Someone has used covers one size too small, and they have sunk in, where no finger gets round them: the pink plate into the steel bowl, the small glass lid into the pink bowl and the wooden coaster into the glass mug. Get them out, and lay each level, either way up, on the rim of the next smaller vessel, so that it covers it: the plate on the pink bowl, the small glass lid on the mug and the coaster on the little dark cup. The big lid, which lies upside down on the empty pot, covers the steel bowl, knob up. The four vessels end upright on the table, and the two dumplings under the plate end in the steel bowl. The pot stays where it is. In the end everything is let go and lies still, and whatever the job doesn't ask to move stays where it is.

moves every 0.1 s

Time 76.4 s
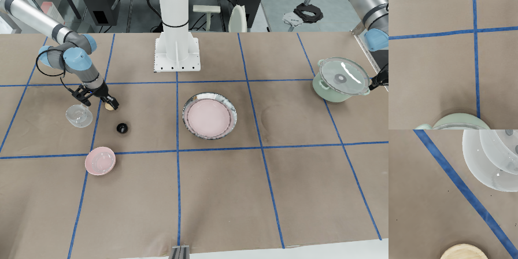C566 R400705373500600500418500557077 L696649363509599506400509501087

hold
R502497501
R502496501
R501496501
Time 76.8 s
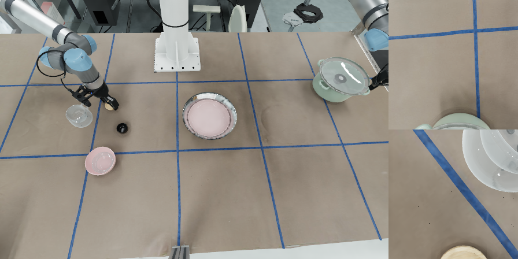C566 R400705373500600500417500557077 L696649363509599506400509501087

R501496500
R501497500
hold
hold
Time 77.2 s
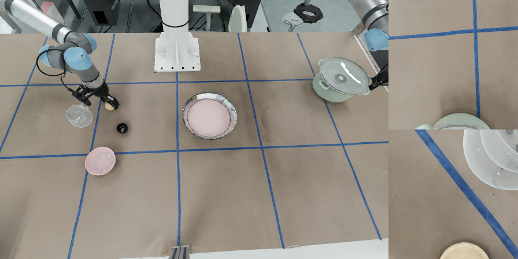C566 R401704373500600500417500556077 L696649363509599506400509501087

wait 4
R499502500
R499503500
R499504500
R500504500
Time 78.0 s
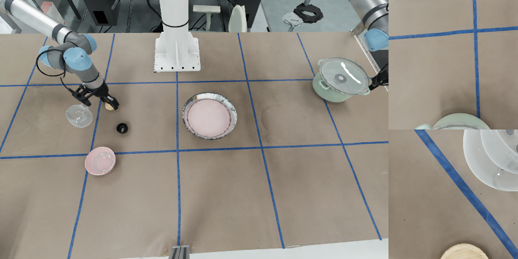C566 R400704373500600500417500557077 L696649363509599506400509501087

R500504500
R500504501
R501504501
R501504501
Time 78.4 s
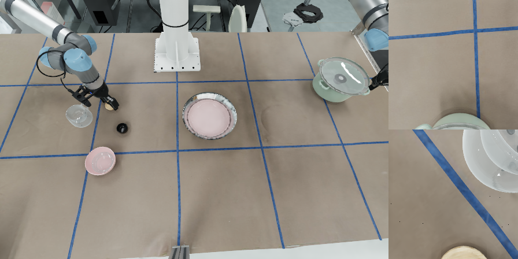C566 R400705373500600500418500557077 L696649363509599506400509501087

R501504501
R501504501
R501504501
R502504501
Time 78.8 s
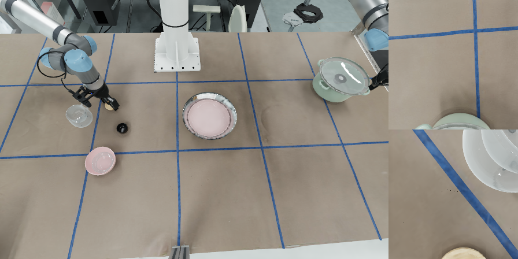C566 R400706373500600500418500557077 L696649363509599506400509501087

R502504501
R500500500
hold
R500499500
R499498500
R499497501
R499496501
R499497501
R499495501
R500494500
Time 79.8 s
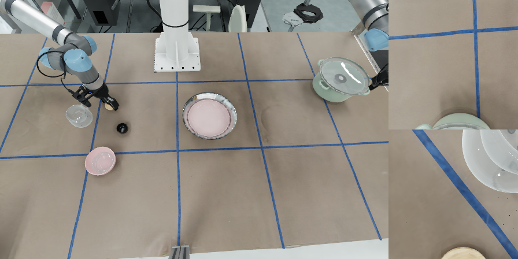C566 R400706373500600500418500557077 L696649363509599506400509501087

R500495500500500500460
R500496500500500500460
R500497501500500500460
R500498501
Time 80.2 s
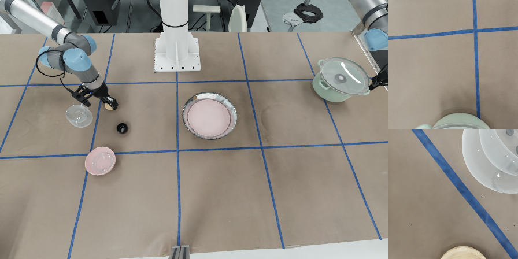C566 R400705373500600500417500557063 L696649363509599506400509501087

R500498501500500500460
R500499501500500500460
R500499500500500500460
R500500500500500500460
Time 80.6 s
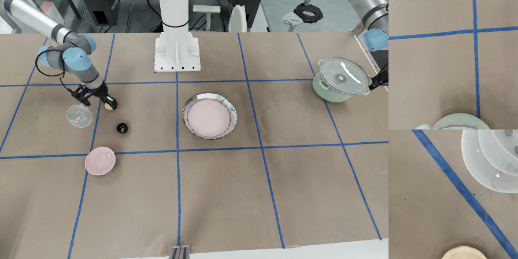C566 R400704373500600500417500557061 L696649363509599506400509501087

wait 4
R500486500
R500472500
R500459500
R500450500
R500459500
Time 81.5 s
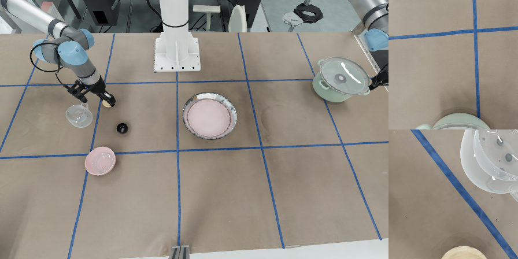C566 R400696373500600500417500557061 L696649363509599506400509501087

R500471500
R500483500
R500491500
R500496500
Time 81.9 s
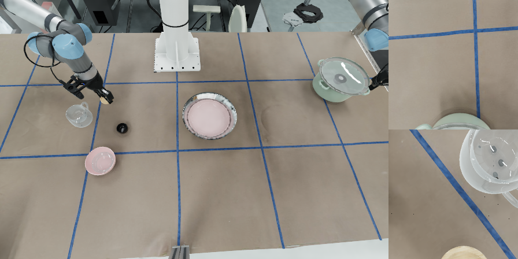C566 R400691373500600500417500557061 L696649363509599506400509501087

hold
hold
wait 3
R506502493500498500490
R523503474500491500490
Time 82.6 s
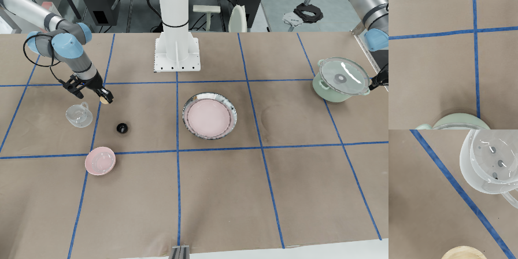C566 R400690372500600500417500556061 L696649363509599506400509501087

R546501449500483500490
R566495426500476500490
R576488415500474500490
R569484424500477500490
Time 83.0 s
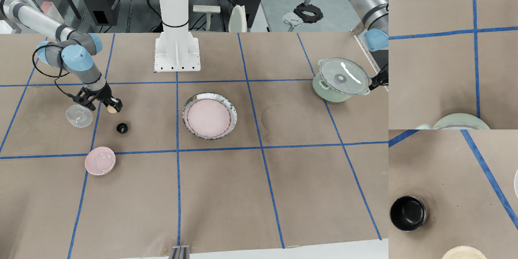C566 R414690358500600500409500541061 L696649363509599506400509501087

R550485444500483500490
R532489465500490500490
R517493481500494500490
R508496491
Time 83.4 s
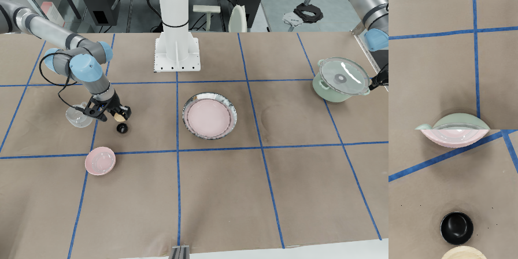C566 R423687347500600500405500531061 L696649363509599506400509501087

R504498496
R502499498
hold
hold
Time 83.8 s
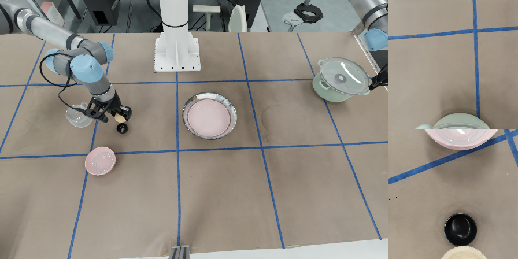C566 R424687346500600500405500530061 L696649363509599506400509501087

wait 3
R498503496
R497506491
R496507488
R496508486
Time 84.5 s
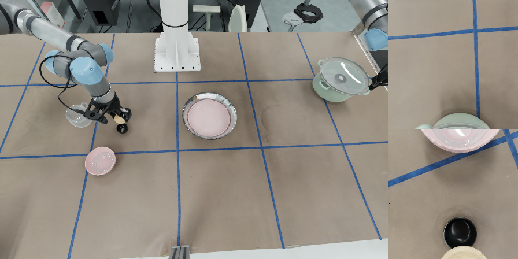C566 R423688345500600500405500530061 L696649363509599506400509501087

R496508486
R497508486
R497507487
R498507489
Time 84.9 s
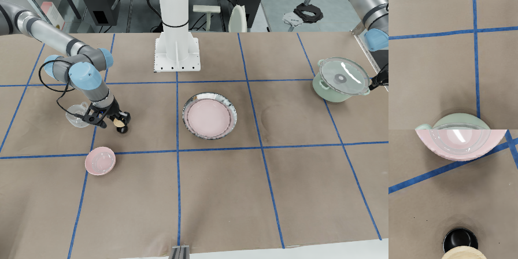C566 R422690341500600500405500530061 L696649363509599506400509501087

R498507490
R498507491
R498506492
R499505493
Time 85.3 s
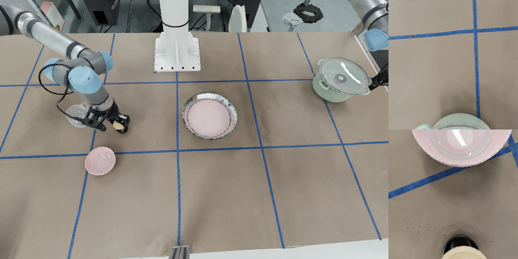C566 R421692339500600500405500530061 L696649363509599506400509501087

R499505495
R500506496
R500506497
R500506498
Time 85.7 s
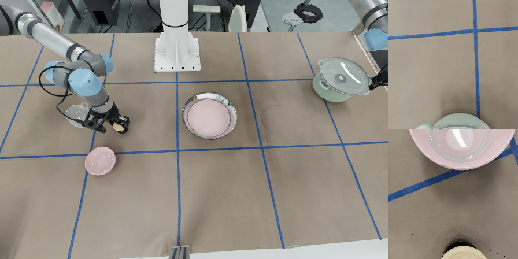C566 R421693338500600500405500530061 L696649363509599506400509501087

R500505498
R501505499
R501504499
R501504500
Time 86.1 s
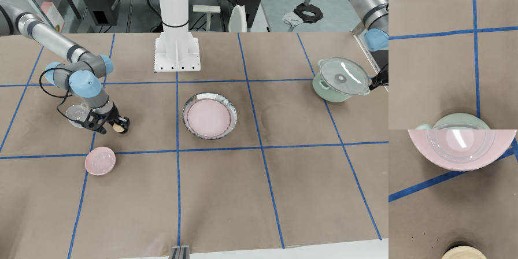C566 R421694338500600500405500530061 L696649363509599506400509501087

R501504500
R501504500
R501505501
R501505501
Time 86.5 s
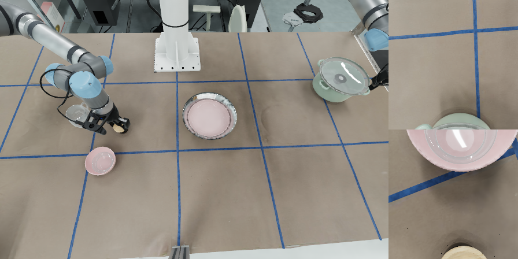C566 R421695338500600500405500530061 L696649363509599506400509501087

R502505501
R502505501
R502505501
R502505501
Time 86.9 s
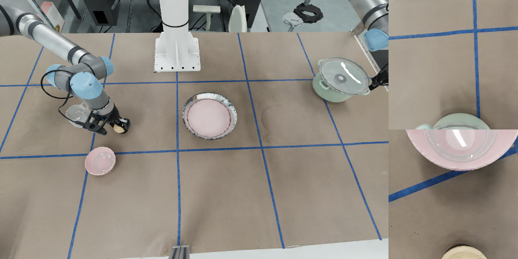C566 R421696338500600500405500530061 L696649363509599506400509501087

R501504501
R501503501
R501502501
R501502501
R501501501
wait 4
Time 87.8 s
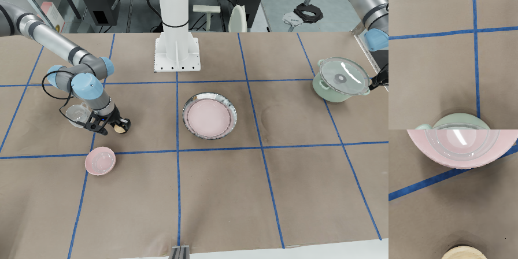C566 R421697338500600500405500530061 L696649363509599506400509501087

R500500500500500500516
R500500500500500500516
R500499500500500500516
R500499500500500500516
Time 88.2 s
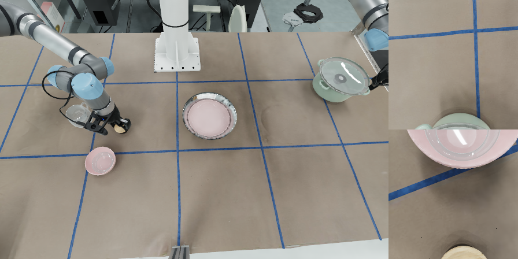C566 R421697338500600500405500530069 L696649363509599506400509501087

R500499500500500500515
hold
R500476500
R500452500
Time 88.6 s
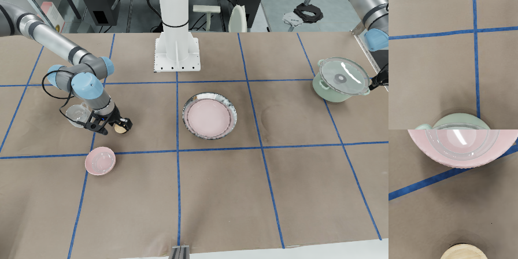C566 R421695338500600500405500530077 L696649363509599506400509501087

R500430499500500500488
R499415499500501500488
R498408499500501500478
R499427500500500500478
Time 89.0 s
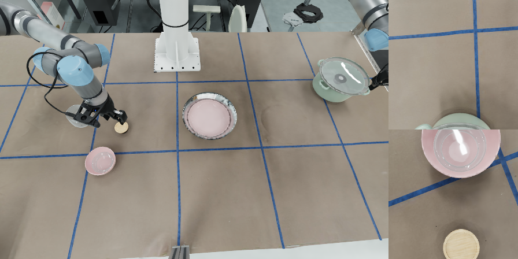C566 R421677338500600500405500530066 L696649363509599506400509501087

R499426500500500500488
R499447500500500500490
R500463500
R500478499
